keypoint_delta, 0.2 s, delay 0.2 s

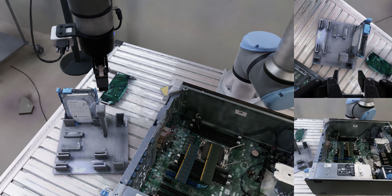R -112 478 467, -4 100 6, -19 -6 98, 41. Camera 725, 0 76 65, 100 0 0

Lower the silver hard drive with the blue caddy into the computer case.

R410536547501497479520504495
